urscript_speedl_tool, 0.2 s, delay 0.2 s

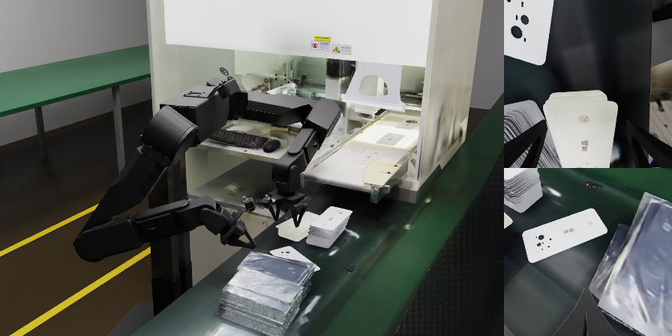R 0 771 1483, 74 67 6, 8 1 -100, 0. L 110 798 1702, 3 100 -3, -73 5 68, 82. Base. Camera 852, 0 34 94, 100 0 0

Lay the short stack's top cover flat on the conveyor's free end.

speedl(in_tool([0.000, 0.000, 0.000, 0.00, 0.00, 0.00]), a=5) # right
rq_move(255) # right
speedl(in_tool([0.004, 0.015, 0.028, -0.03, 0.08, -0.01]), a=5) # left
rq_move(44) # left
set_base([0.000, 0.000, 0.00])
